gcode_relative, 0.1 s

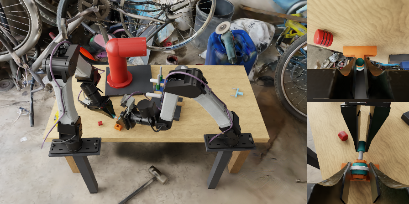R 160 151 442, 42 87 -26, 90 -44 -1, 34. L 185 193 441, -24 -38 -89, 86 -52 -1, 14. Camera -578 26 1402, 66 -3 -75, -4 -100 0

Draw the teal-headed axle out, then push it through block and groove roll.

T1 G91 G1 X0.0 Y0.0 Z0.0 A0.0 B0.0 C0.0 S0.0
T2 G91 G1 X-1.1 Y-1.2 Z-0.1 A-0.3 B0.1 C-0.4 S0.0
